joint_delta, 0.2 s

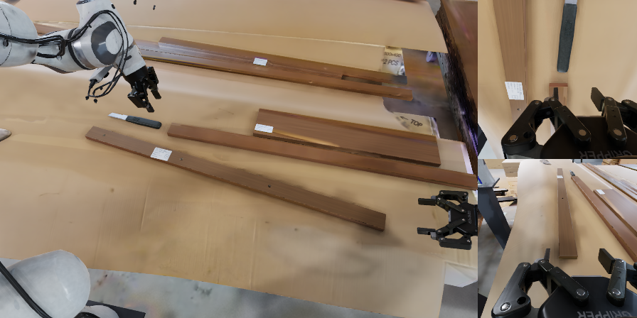R joints 90 -35 -128 -136 32 121 37, 410 -391 102, 13 88 -45, 99 -15 0, 79. L joints 40 39 -35 -98 10 129 95, 659 399 103, -1 -23 -97, 100 -2 0, 58. Camera 6 -20 812, 56 12 -82, 20 -98 -1

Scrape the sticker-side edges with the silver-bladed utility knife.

R500500500500500500500501 L509480497481498493514500
